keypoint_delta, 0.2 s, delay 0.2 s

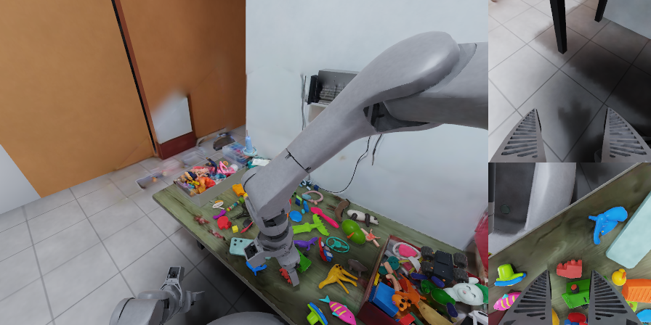R 140 632 344, 28 96 10, -32 0 95, 74. L -224 840 363, 0 88 48, 100 0 0, 119. Base. Camera 670, 0 54 84, 100 0 0

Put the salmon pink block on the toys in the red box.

R500515499499501504502501495 L500500500500500500500500500 B500500500
